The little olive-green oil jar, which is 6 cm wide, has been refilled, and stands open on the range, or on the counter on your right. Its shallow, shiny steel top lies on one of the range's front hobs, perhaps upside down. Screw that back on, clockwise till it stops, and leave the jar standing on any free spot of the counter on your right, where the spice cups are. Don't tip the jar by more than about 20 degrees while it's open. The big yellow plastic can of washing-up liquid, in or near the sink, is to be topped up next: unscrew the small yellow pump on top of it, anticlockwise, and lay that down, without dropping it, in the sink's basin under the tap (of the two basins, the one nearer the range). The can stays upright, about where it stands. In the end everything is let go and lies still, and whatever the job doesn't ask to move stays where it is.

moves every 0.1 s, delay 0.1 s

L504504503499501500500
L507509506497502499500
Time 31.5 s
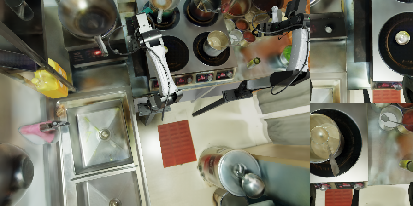C576 R671694405493589544599500516098 L501690374491586550598500519098

L518521514493504498500
L526532522490506496500
L534544529486507496494
L536549533485507496494
L538550535484507498494
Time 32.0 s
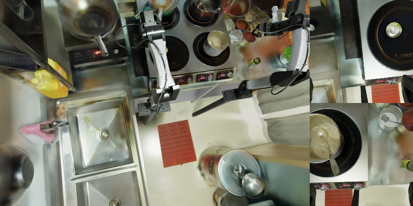C576 R671694405493589544599500516098 L511700381499592540600497508094

L537550535484507499500
L538549534484507500495
L538548534485507501500
L538544535486507502495
L538542536486508503500
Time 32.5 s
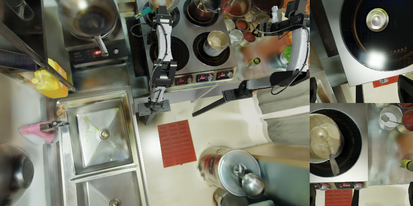C576 R671694405493589544599500516098 L530725397505599514600496493086

L534545534487507504500
L531549529487507505500
L519551519490504504500
L510550516494501503500
L501537511498499502500
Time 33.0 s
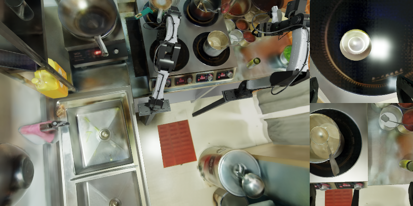C576 R671694405493589544599500516098 L542743409503600501599498483085

L499529508
L498518503
L498511500498499502500
L498508497497499502500
L498507495496499502500
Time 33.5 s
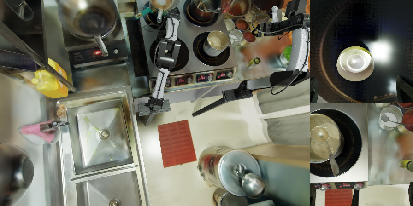C576 R671694405493589544599500516098 L543750413502600503599498483085

L498508494495499502500
L498508493495499502500
L498506494496499502500
L499501495497500501500
L499498496
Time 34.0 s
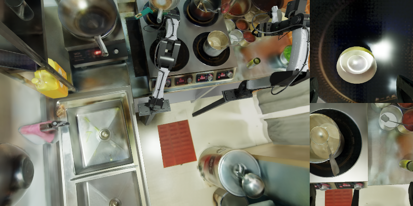C576 R671694405493589544599500516098 L542753412501600501599499484085

L500498497
hold
L501498501
L501498502
L501499502
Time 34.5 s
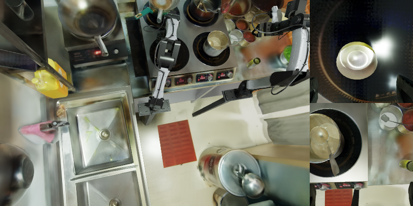C576 R671694405493589544599500516098 L542753411501600499599499484085

hold
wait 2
R500500500500500500495 L500505500
R500500500500500500495 L499510499
R500500500500500500490 L499520499500500500495
R500500500500500500490 L498529497500499500495
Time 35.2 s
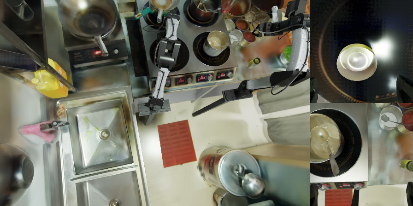C576 R671694405493589544599500516092 L542753411501600499599499484084

R500500500500500500490 L498531498500499500493
R500500500500500500494 L499530501501499500495
L499522503
L499517503
L499511502
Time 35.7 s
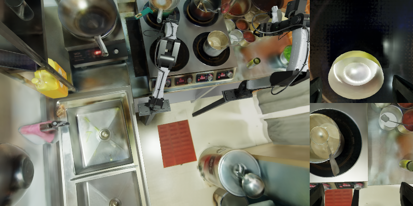C576 R671694405493589544599500516080 L542762411501600499599499484076

L499508501
L499507499
L498507498
L498507497499500500495
L498507497499500500495
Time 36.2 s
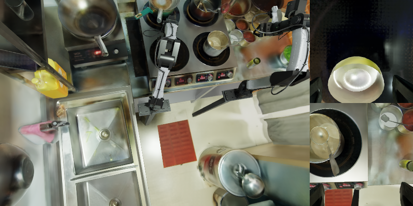C576 R671694405493589544599500516080 L542763411501600500599499484075

L498506497499500500490
L499503499499500500490
L499501500500500500490
L499500501500500500490
L499499501500500500490
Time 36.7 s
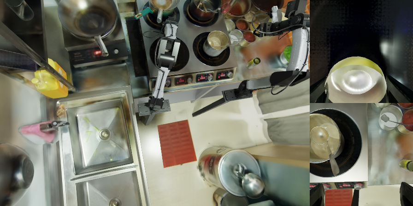C576 R671694405493589544599500516080 L542765411501600499599499484059

L500499500500500500490
L500499500500500500495
L500499500500500500495
L500495500500500500495
L500490499500500500505
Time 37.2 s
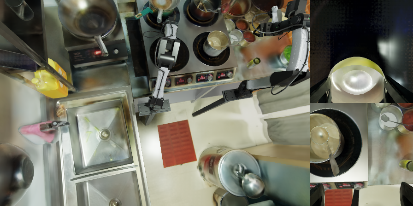C576 R671694405493589544599500516080 L542765411501600499599499484057

L499477497
L499464496
L502446491503498497500
L505432486505497495500
R496500499502498502518 L514423472510493487500
R491501498503497504518 L523422463514489479500
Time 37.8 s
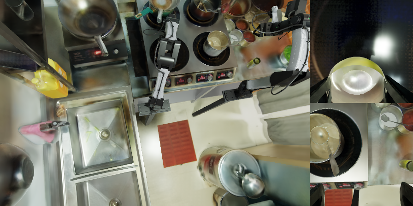C576 R671694405493590544599500516084 L542754408501600499599498485057

R479502496508491509508 L532429452515486472500
R467500495513487515500 L537436453515485467500
R454498494519480521500 L541440458515487464500
R443495495524476526500 L543440460514489462500
R436494496526471528500 L544439460512491461500
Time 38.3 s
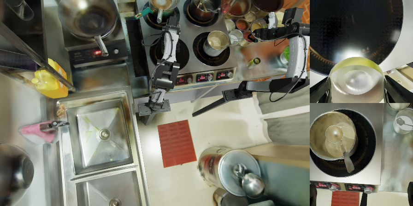C576 R662699399474583550595513528097 L551729386533592519594466500057

R432491498527468529500 L545437459511494460500
R431487499526466529495 L546436457508498460500
R431485497526464529495 L546436454506501460500
R433484494526463529494 L545435452504505461500
R434483491526462529500 L544435450503507461500
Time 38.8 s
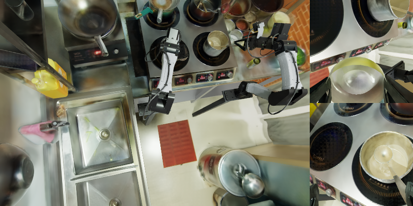C576 R641704396436559550574530560091 L562710371563571530574433501057

R436480489525461528495 L541440456502509462500
R437479487525460527500 L539445461501510463500
R439479486524460525500 L533465491500506464500
R441482483524459524500 L528481517501502465500
R444482481524459523500 L522496541502498466500
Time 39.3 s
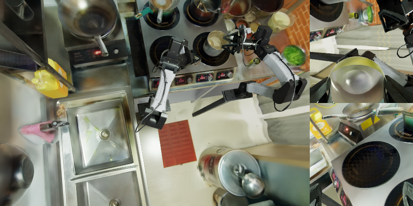C576 R615706393405524517525530592086 L575699359589538526539408502057

R447484479524459522500 L518496553505496467500
R454484479523462520495 L515488552509496470500
R461485478522465518495 L511482548512495472500
R473481482519473515500 L508473534515497476500
R482478486517480512500 L505470523515498481500
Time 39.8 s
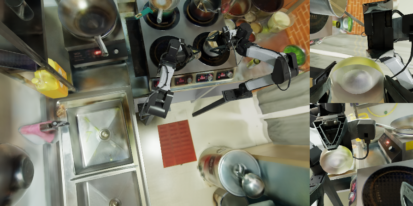C576 R596708388403505477478515596082 L581711378593516532512402515057

R492480490513487509500 L502466510515499486500
R497485492509492506500 L500466502514500490500
R498492495505495504500 L499473498512501494500
R498494496503496502500 L499481497509501496500
R498496496502497501500 L498485497507501497500
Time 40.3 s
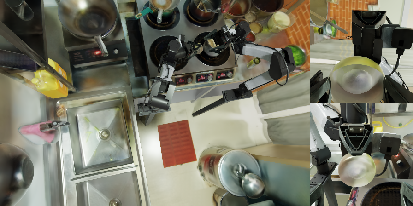C576 R594704387405501470470504595082 L582706381594504535502400508057

R498497496502497501500 L498487497506501498500
R498498498 L499489497506501498500
R499498499 L500491496505501499500
L500493496503501499500
L500495497
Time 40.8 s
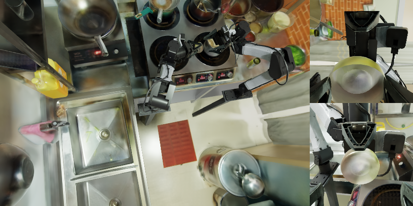C576 R593703386406501467467503594082 L582703381594501535500400503057

L500497498
hold
hold
hold
R496500498
R492500495
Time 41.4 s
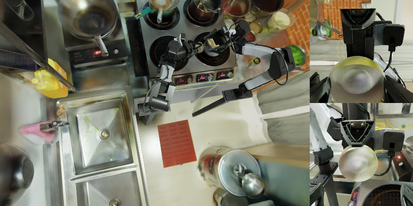C576 R593703386406501467467502594082 L582702380594500534499400502057

R483501491
R477501488
R475501491500503500495
R477501496500504500495
R483501502500505500495
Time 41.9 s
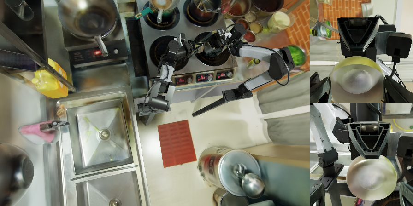C576 R586703380407501463463502593077 L581702381594500535499400502057

R486501502500504499500
R490501500 L503501498
R492501499 L504501497
R494502497 L505502496
R494502497 L505502495500503500500
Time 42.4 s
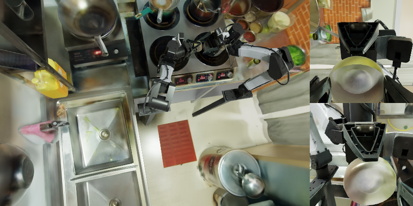C576 R584703381406501467467501594075 L580702382593500537499400501057

R495502497499500499495 L505502495500503500500
R495502497499500499495 L505502495500503500500
R495501496499500500490 L505502495500504500500
R496501496499499500490 L505501496500503500500
R497501495499498500490 L505501496500503500500
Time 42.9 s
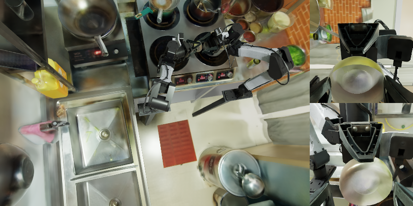C576 R583703382405502469469502595064 L580702382593500537499400502057

R497501493499497500490 L505501497
R498500493499497500490 L505500497
R498500492499497500490 L504500497
R498500492499497500490 L505500496500503500500
R498500492500497500490 L506500495500504500500
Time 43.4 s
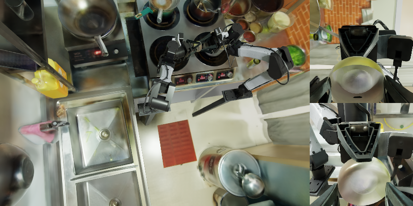C576 R583704382405502470470502595048 L580702382592500538499400502057

R497500493500497500490 L506500495500504500500
R497500494500498500490 L506500494500504500500
R497500494500498500490 L507501494500504500500
R497500495500499500490 L507501494500505500500
R497500495500499500490 L508501493500505500500
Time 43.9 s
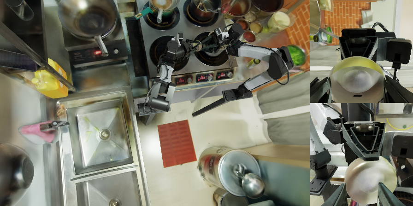C576 R583704381405502468468502595033 L579702383592500539499400502057

R497500496500499500490 L508501492500506500500
R496500496500499500490 L509501492500506500500
R496500496500500500490 L510501491500506500500
R496500496500500500490 L510501491500506500500
R496500497500500500490 L511501490500507500500
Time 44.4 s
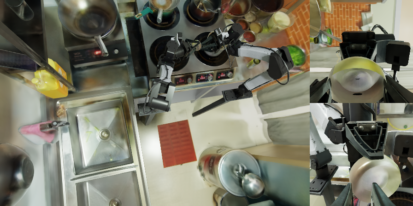C576 R583704381406502467467502594021 L578702383591500541499400502057

R496500496500500500490 L511501490500507500500
R496500496500500500491 L512501489500508500500
R496500496500500500492 L512501489500508500500
R496500496500500500493 L513501488499508501500
R496500496500500500494 L513501488499508501500
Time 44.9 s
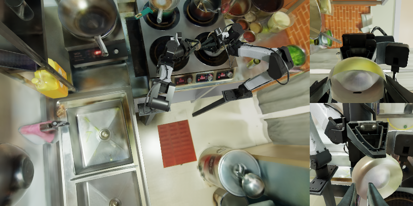C576 R583704381406502467467502594013 L578702384591500542499400501057

R496500496500500500494 L513501488500509500500
R496500496500500500494 L514501487500509500500
R496500496500500500505 L514501487500509500500
R496500496 L514501487500509500500
R496500496500500500505 L515501487500509500500
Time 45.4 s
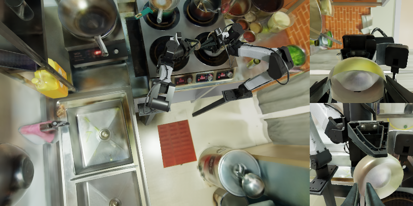C576 R583704381406502467467502594009 L578702384590500543499400502057

R496500496 L515501487500509500500
R496500496 L514501487500509500500
R496500496 L514501487500509500500
R496500496 L515501487500509500500
R496500496 L515501487500509500500
R496500496 L515501487500509500500
R496500496 L515501487500509500500
R495500496 L514501487500509500500
R495500496 L515501487500509500500
R503500499500500500514 L515501487500509500500
R509500501 L515501487500509500500
